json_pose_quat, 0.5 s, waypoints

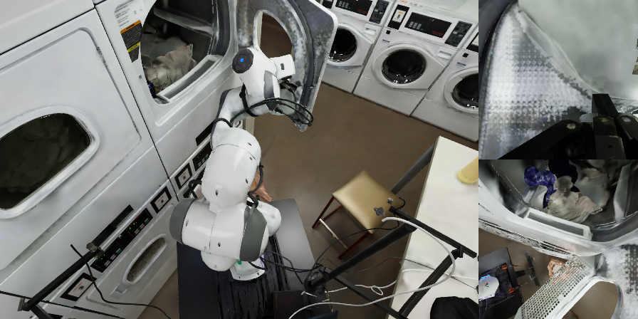R 393 -252 1619, 40 -62 -68, 83 56 -2, 0. Camera -351 84 2283, 56 -11 -82, -19 -98 0
{"arm": {"position": [0.393, -0.252, 1.619], "rotation": [0.350, 0.428, 0.810, -0.196], "gripper": 0.000}}

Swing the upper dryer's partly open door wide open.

{"arm": {"position": [0.427, -0.348, 1.624], "rotation": [0.347, 0.412, 0.818, -0.200]}}
